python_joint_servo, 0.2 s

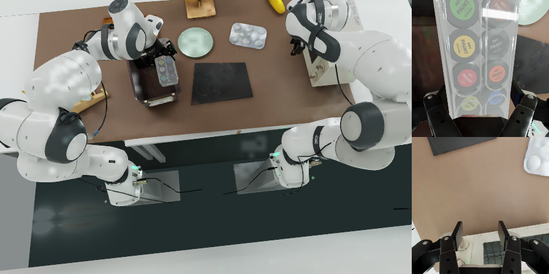R joints 8 -27 -9 -140 -5 116 -76, 410 -424 201, -1 0 -100, 98 -18 -1, 57. L joints -16 -14 -17 -135 -22 129 -23, 424 132 164, 2 -27 -96, 13 -96 27, 83. Camera -209 7 1086, 28 -2 -96, -10 -99 -1
right.servo_j([0.132, -0.474, -0.158, -2.451, -0.091, 2.016, -1.330])
right.gripper.move(0.057)
left.servo_j([-0.278, -0.237, -0.289, -2.352, -0.377, 2.259, -0.407])
left.gripper.move(0.083)

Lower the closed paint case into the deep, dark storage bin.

left.servo_j([-0.267, -0.323, -0.263, -2.420, -0.392, 2.254, -0.385])
left.gripper.move(0.043)
